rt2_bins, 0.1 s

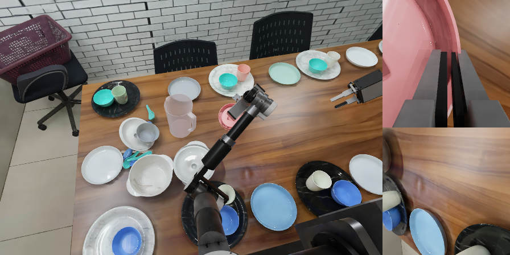R 483 -297 255, 8 73 -68, 1 -69 -73, 82. L 583 79 202, 44 -25 -86, 37 -82 43, 2. Camera 82 424 941, 52 -11 -85, -22 -98 0

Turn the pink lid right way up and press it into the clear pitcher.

0 136 139 128 147 126 129 3 123 121 138 113 116 111 255
